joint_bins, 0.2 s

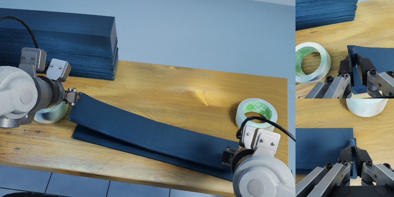R joints 29 49 -71 106 133 -6 66, 606 -105 54, 64 0 -77, -6 -100 -5, 8. L joints 107 44 -56 -94 -137 17 -15, 660 316 113, 64 -8 -77, -6 -100 5, 9. Camera 104 17 806, 64 13 -76, 20 -98 0

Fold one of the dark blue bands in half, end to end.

128 128 128 128 128 128 128 0 127 128 128 128 128 129 128 0
